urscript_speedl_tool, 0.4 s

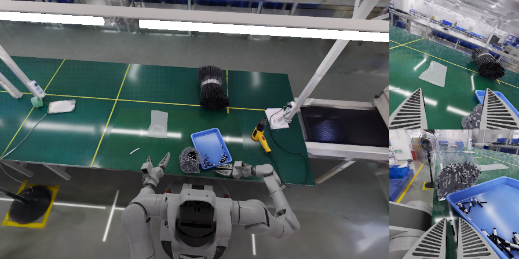R 179 1341 542, -86 46 22, 25 1 97, 21. L -204 1144 551, 8 36 93, 94 -33 4, 119. Camera 1374, 1 84 55, 100 -1 0

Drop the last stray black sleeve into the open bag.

speedl(in_tool([-0.019, -0.001, 0.021, 0.00, 0.00, 0.00]), a=5) # right
rq_move(206) # right
speedl(in_tool([0.000, 0.000, 0.000, 0.00, 0.00, 0.00]), a=5) # left
rq_move(2) # left
